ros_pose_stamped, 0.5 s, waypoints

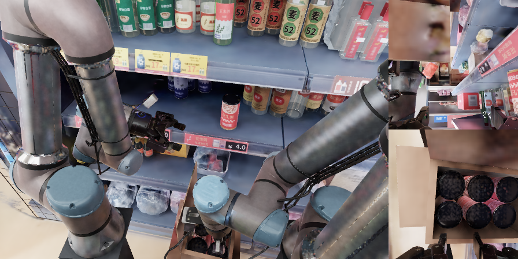R 30 -61 -381, 16 -16 -97, 98 -7 18, 40. L 250 75 -193, -1 -94 -34, 100 -1 0, 88. Camera -328 -6 373, 74 6 -67, 8 -100 0
right_pose: {position: {x: 0.0301, y: -0.0611, z: -0.3808}, orientation: {x: 0.730, y: 0.674, z: 0.007, w: 0.113}}
right_gripper: {position: 0.0403}
left_pose: {position: {x: 0.2500, y: 0.0752, z: -0.1932}, orientation: {x: 0.582, y: 0.575, z: -0.409, w: 0.403}}
left_gripper: {position: 0.0876}

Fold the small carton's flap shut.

right_pose: {position: {x: 0.0300, y: -0.0617, z: -0.3565}, orientation: {x: 0.731, y: 0.673, z: 0.008, w: 0.113}}
right_gripper: {position: 0.0872}
left_pose: {position: {x: 0.2499, y: 0.0753, z: -0.1931}, orientation: {x: 0.583, y: 0.575, z: -0.410, w: 0.403}}
left_gripper: {position: 0.0872}
